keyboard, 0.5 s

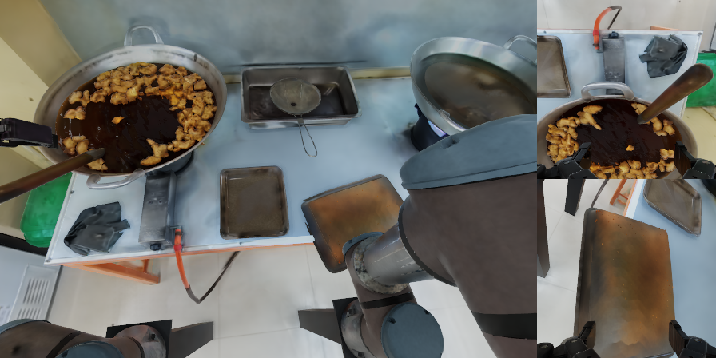R 504 662 232, -40 87 30, -32 -44 84, 79. L -399 353 249, -5 89 45, -99 0 -10, 88. Camera 856, 4 88 47, 100 -5 0

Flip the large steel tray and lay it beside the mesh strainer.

R> d1 f85 s53 i20 e3 j12 x1
